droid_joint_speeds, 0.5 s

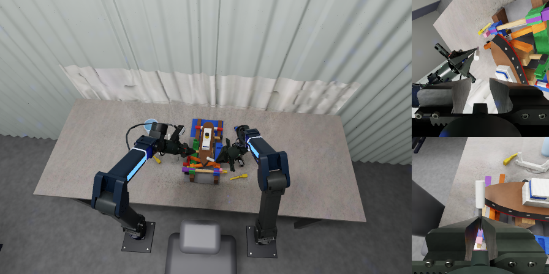R joints 11 116 77 -53 -45 97, 322 -66 184, -19 70 -69, 98 11 -16, 5. L joints -12 91 61 -29 47 -1, 328 55 272, 15 -79 -60, 47 59 -66, 30. Camera -82 -27 1173, 47 2 -88, 4 -100 0

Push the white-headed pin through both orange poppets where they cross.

[0.12, 0.08, 0.12, 0.02, -0.20, 0.43, 1.00, 0.00, 0.00, 0.00, 0.00, 0.00, 0.00, 0.63]
